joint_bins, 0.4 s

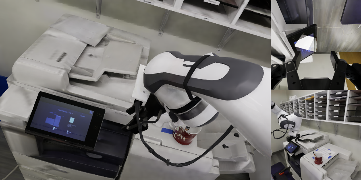R joints 15 -31 1 -163 42 136 81, 334 186 181, 3 50 -87, -100 8 1, 68. Camera -75 240 727, 71 -9 -70, 9 -97 21

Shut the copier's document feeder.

128 128 128 128 128 128 128 198
